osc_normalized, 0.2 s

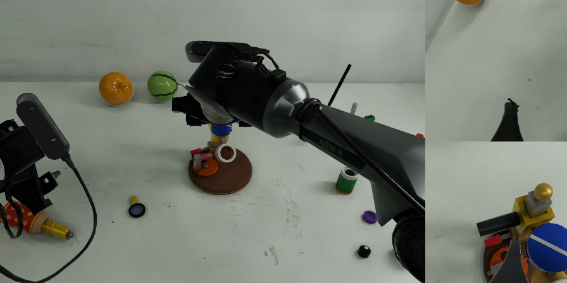R 500 4 152, 67 -4 -74, -5 -100 0, 54. L 404 280 142, 78 -3 -62, -53 -55 -64, 60. Camera 18 28 527, 74 -2 -67, -1 -100 1

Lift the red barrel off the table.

[-0.006, 0.008, -0.006, 0.000, 0.000, 0.000, -0.09, -0.056, -0.045, -0.103, 0.135, 0.153, -0.095, -0.21]
